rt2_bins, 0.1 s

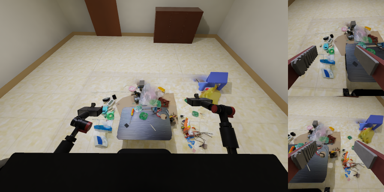R 608 -410 485, 74 -2 -67, 0 -100 3, 70. L 552 404 435, 75 3 -67, -1 -100 -5, 70. Base. Camera 109 0 1164, 61 0 -79, 0 -100 0

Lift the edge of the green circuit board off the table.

0 128 128 128 128 128 128 0 128 128 128 128 128 128 0 132 128 128
